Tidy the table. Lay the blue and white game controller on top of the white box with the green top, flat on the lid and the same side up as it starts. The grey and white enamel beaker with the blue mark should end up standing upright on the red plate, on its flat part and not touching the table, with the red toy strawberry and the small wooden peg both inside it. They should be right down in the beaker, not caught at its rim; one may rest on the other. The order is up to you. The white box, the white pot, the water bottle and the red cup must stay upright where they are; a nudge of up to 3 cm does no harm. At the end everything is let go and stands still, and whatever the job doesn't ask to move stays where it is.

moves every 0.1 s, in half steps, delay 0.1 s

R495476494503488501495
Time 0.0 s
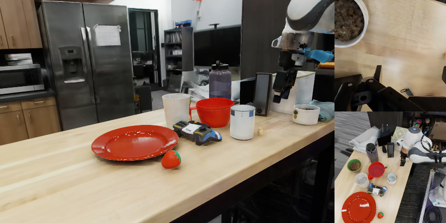C516 R593551433487599504434495425087e646458322

R489452485503474503495
R464446459507456506490
R444446433508444507493
R424486414510434513491
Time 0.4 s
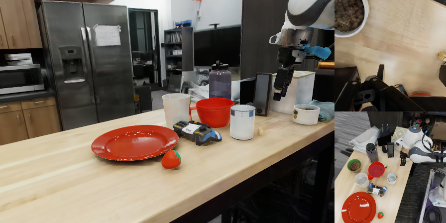C516 R591547431486599505444496417078e648458321

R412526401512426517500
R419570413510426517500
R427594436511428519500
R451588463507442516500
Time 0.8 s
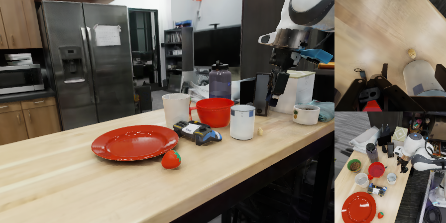C516 R578550419479598503476498403071e654460319

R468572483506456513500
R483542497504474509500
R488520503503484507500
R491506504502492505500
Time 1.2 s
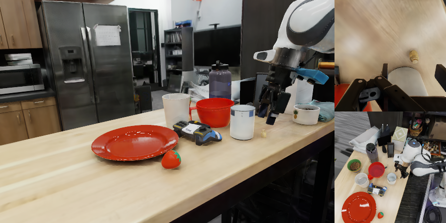C516 R574561415475597500498499400071e655460323

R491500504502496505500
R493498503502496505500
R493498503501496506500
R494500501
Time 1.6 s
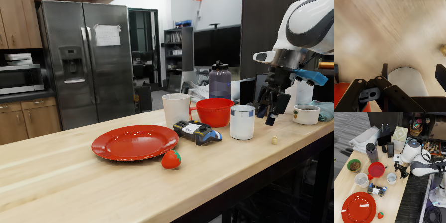C516 R573561416474597500499500400071e655459324

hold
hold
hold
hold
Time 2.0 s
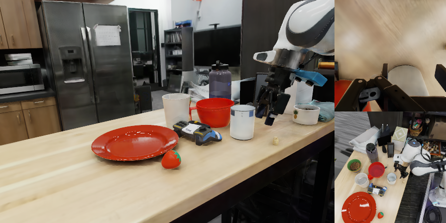C516 R573561416472596500500500400071e656460324

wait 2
R506482489500506491500
R512466477501512482500
R516458449500520471500
R525454423499524463500
R528478415500526461500
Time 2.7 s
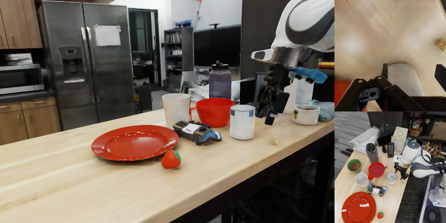C516 R572558410480598499496498400071e656460321

R530502416500526461500
R531524442502524466500
R532538464502520471500
R531528486501514478500
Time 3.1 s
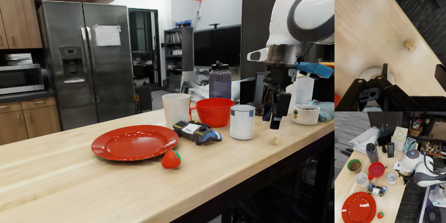C516 R572560399493600499487498401071e656461316

R528516498502512484500
R525504506503510488500
R522500510503508488500
R521498508504508489500
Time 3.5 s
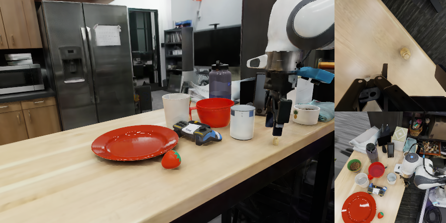C516 R573562398495600498486498401071e655461316

R521498508504508489500
R518498505502506490500
R512496501501504493500
R505496502
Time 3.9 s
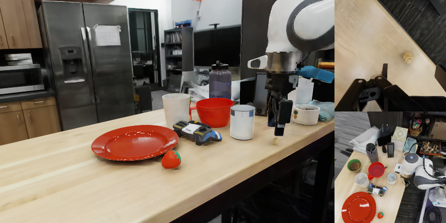C516 R575562398499600500483500402071e654461315

R501494502
R498494501
R498496501
hold
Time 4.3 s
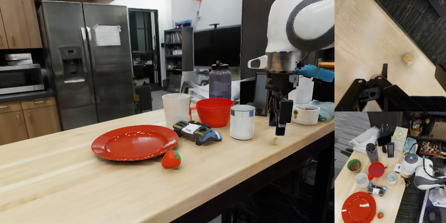C516 R576562399500600500482500402071e654461314

hold
hold
hold
R499518498500498500470
R501536497500498500470
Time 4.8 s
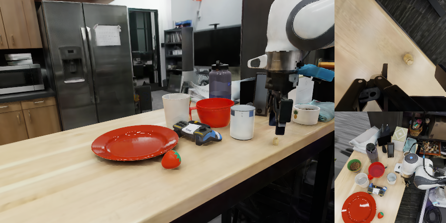C516 R576562399500600500482500402068e653461315

R501548497500498500473
R500556500501498502483
R498544501503498503460
R497530503503498503460
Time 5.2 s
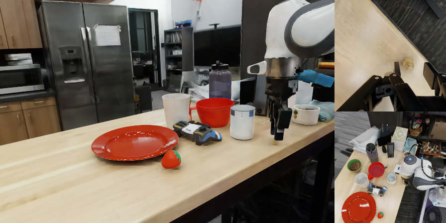C516 R576567398502600499482499402039e652460316

R497518503503498503461
R497512503504498505471
R497510503504498505480
R497510503504498505488
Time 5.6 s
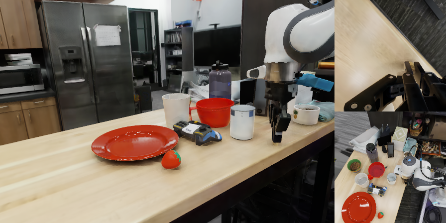C516 R576568398502600499482499402011e651460317

R498510501502498504488
R499510498502498504488
R499484498
R500458500
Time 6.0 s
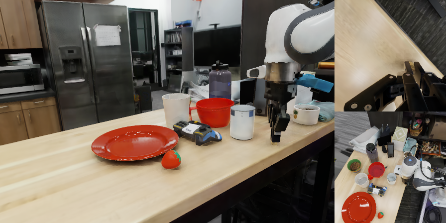C516 R576568399500600500482500402011e652460316

R494410505
R488364512
R472334526
R456324535
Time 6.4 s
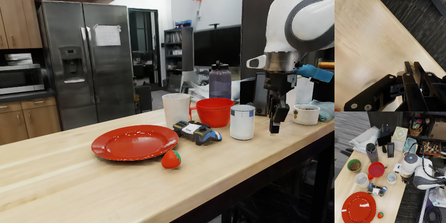C516 R574556401499600502482502402011e653461315

R436354548
R419388558494498496490
R408448563490498493490
R402496564488500492490
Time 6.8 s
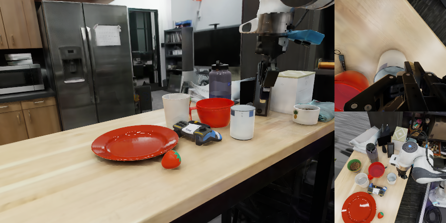C516 R567538408497600505482505402011e651460317

R420530547488500492490
R435542531489500494490
R454528514492502497490
R469508503494502501490
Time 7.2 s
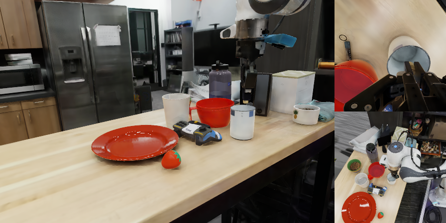C516 R558543416501600502484502401011e640456328

R476492495
R481484493
R481484491
R482484490495502504490
